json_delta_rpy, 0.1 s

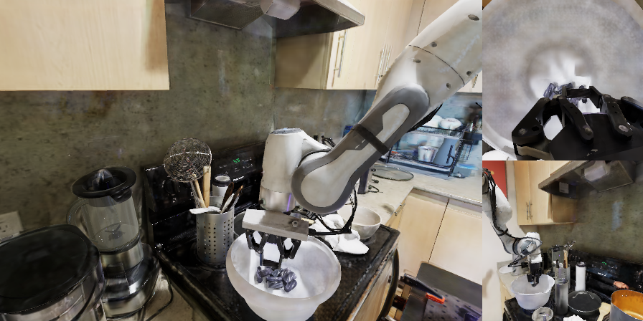R 475 237 108, -2 1 -100, 89 46 -1, 39. Camera 192 677 548, 64 -71 -31, -74 -68 3

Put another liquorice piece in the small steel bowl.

{"arm": {"position": {"x": -0.3, "y": 0.1, "z": 0.0}, "grip": 0.00}}
